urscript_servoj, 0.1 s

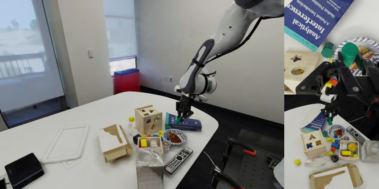R joints -48 42 17 -125 0 173 -102, 503 -256 121, 21 8 -97, -89 43 -15, 29. Camera 155 518 612, 60 -71 -37, -77 -63 -4
servoj([-0.8384, 0.7406, 0.2911, -2.1888, -0.0029, 3.0270, -1.7848])
rq_move(169)

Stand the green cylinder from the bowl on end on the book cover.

servoj([-0.3391, 0.6791, -0.1673, -2.1331, -0.2067, 2.9100, -1.5789])
rq_move(255)
